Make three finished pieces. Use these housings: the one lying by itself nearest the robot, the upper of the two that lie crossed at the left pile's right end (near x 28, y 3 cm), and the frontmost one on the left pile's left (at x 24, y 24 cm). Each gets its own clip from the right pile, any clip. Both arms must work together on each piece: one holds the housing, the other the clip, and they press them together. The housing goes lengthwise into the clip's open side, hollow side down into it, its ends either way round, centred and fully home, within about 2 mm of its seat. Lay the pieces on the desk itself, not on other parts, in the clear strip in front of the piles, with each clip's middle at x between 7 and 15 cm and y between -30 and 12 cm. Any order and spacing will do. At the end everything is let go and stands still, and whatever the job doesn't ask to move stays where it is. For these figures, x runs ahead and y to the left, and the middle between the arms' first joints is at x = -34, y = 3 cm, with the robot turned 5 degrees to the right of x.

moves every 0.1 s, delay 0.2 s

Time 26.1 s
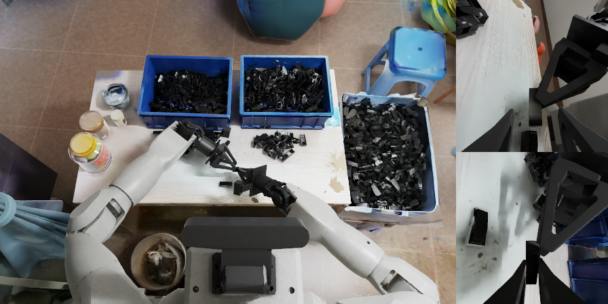C567 R509799355435551557507429570013e621764248 L506798358582534454490430430045e407751294

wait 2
L499501499500500500460
L500501499500500500460
L500500500500500500469
L500500500500500500488
L500500500500500500488
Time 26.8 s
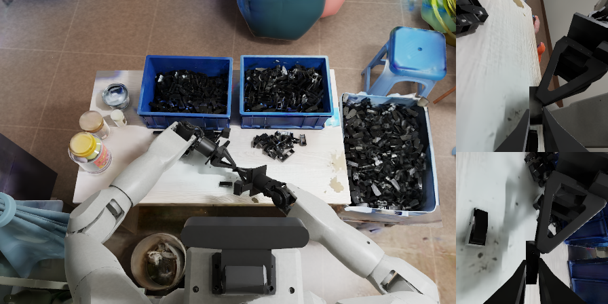C567 R509799355435551557507429570013e621764248 L506799358582534454490429430013e407752293

L500500500500500500488
R500500500501500500524
R500500500500500500524
R500500499500500500521
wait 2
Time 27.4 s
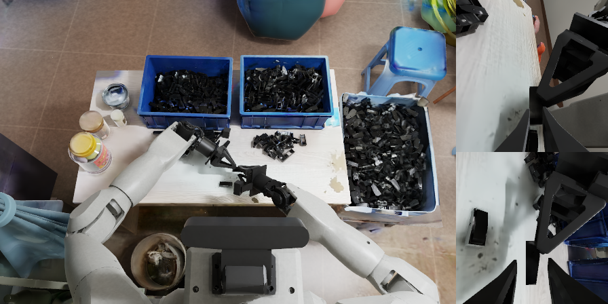C567 R509799355435550557507429570033e621763248 L506799358582534454490429430013e407752293

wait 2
R503498497
R506495495
R515492492499502501500
R523492491499504502500
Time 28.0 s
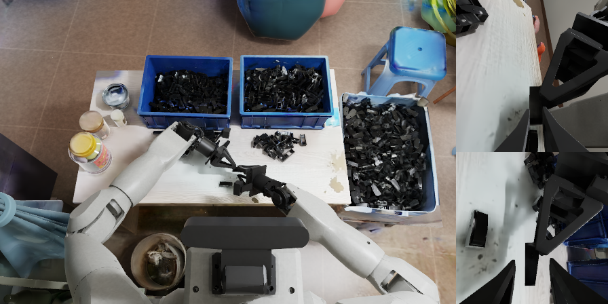C567 R508798355435550557507429570035e622763248 L506799358582534454490429430013e407752293

R530497500497510506500
R532504507494515509500
R533509513493518510500 L497499499503500501490
R530510513493518511500 L494497497506501502490
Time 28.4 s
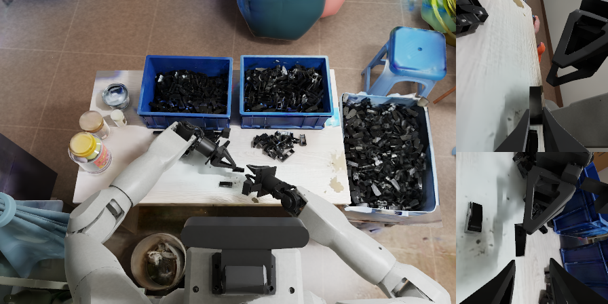C567 R518794355437547562518431570035e626761242 L506799358582534454490429430013e406751293

R530511514492519512500 L486494493512502504490e475489492
R531510515492519513500 L480492491518502505490
R531510516493519512500 L475491488520503506490
R530510516493519512500 L474490490520503506490
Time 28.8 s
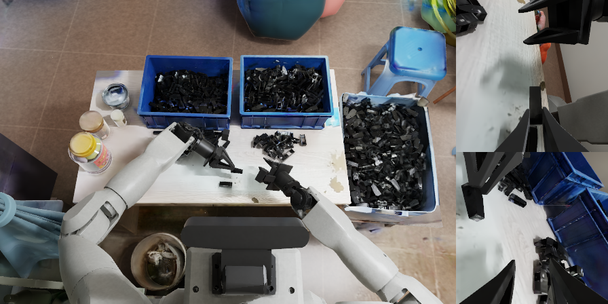C567 R531795362447543574547443567035e624763235 L503798355580542457491438422013e401749291

R529510516493519513500 L481493491514502505490
R529509516493519513500 L487495493509501503490
R530510516492519512500 L494497497505501502490
R530509516492519512500 L498499499
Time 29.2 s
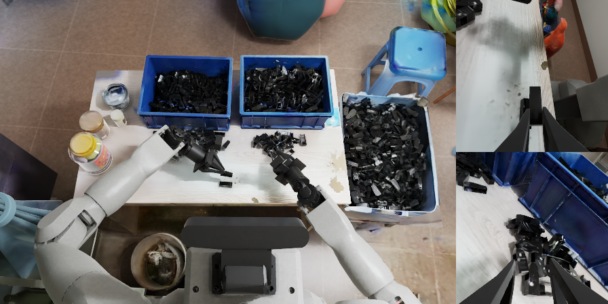C567 R544797369461541582573459555035e616768229 L495795352575557466492457410013e389744286

R530508517493520513500e463517493 L501498500
R529508517494520513500e460517496 L501498501
R527509516493519513500 L502498501
R526509516493518513500
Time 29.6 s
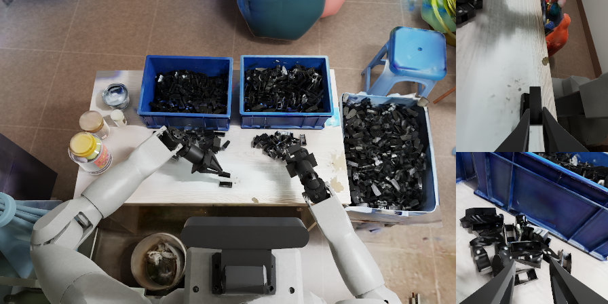C567 R558798377478543587591477535035e605774227 L493795351574559467492459409013e388743285

R526509516494517512500
R522510516495515510500
R510514510497509506500
R503519505498504503500
